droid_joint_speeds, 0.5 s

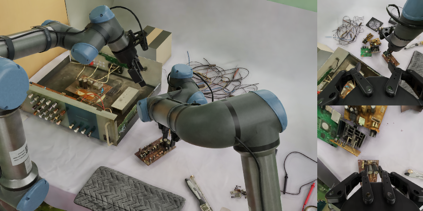R joints -41 -121 -92 -60 99 67, 481 6 47, -16 6 -98, -34 -94 0, 37. L joints -94 -93 -106 -54 70 47, 546 148 252, 25 -36 -90, -82 -58 0, 88. Camera -581 -507 1307, 65 34 -68, 46 -89 0

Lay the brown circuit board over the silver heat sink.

[-0.13, 0.20, 0.19, -0.33, 0.01, 0.35, 1.00, 0.00, 0.00, 0.00, 0.00, 0.00, 0.00, 0.00]
